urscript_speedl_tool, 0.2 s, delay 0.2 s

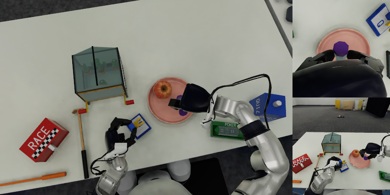R 124 635 163, -15 99 -1, -99 -14 9, 24, tips -19 68 130, -20 99 124, -47 35 52. L -53 668 103, 74 31 60, -63 -1 78, 19, tips 20 72 130, 16 93 128, 49 36 55. Camera 755, 0 95 30, 100 0 0

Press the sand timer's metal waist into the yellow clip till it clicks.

speedl(in_tool([0.051, 0.056, 0.019, -0.14, 0.48, 0.44]), a=5) # right
rq_move(255) # right
set_thumb([0.000, 0.000, 0.000]) # right
set_index([0.000, 0.000, 0.000]) # right
set_middle([0.000, 0.000, 0.000]) # right
speedl(in_tool([0.000, 0.000, 0.000, 0.00, 0.00, 0.00]), a=5) # left
rq_move(255) # left
set_thumb([0.000, 0.000, 0.000]) # left
set_index([0.000, 0.000, 0.000]) # left
set_middle([0.000, 0.000, 0.000]) # left
